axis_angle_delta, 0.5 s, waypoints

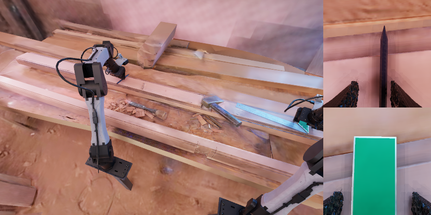R 463 -510 134, 38 -18 -91, -23 -97 9, 71. L 485 491 93, 34 -10 -94, -15 -99 6, 34. Camera -122 3 742, 57 20 -80, 34 -94 1

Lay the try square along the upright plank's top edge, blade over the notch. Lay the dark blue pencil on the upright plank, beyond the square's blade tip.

right position: 0.0 0.0 0.0; gripper: 2.9
left position: -0.3 -0.2 -0.3; rotation: 0.08 0.98 0.17 0.9; gripper: 0.0
